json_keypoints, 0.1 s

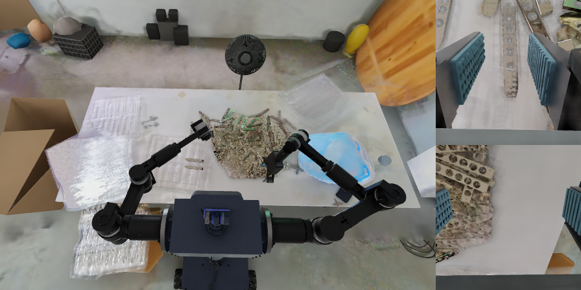R 348 -262 153, -1 18 -98, -100 -8 0, 83. L 663 90 77, 57 8 -82, 15 -99 0, 35. Camera -132 5 1381, 47 0 -88, 2 -100 1
{"right": {"points": [349.7, -283.6, 270.9, 399.4, -257.7, 152.9, 296.6, -266.1, 152.8]}, "left": {"points": [594.8, 80.7, 174.7, 667.4, 63.4, 76.8, 659.4, 117.5, 76.6]}}

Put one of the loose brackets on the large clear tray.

{"right": {"points": [349.7, -283.6, 270.9, 400.1, -257.7, 152.9, 296.0, -266.2, 152.8]}, "left": {"points": [599.4, 78.2, 154.0, 673.9, 63.1, 57.4, 665.1, 116.3, 57.3]}}
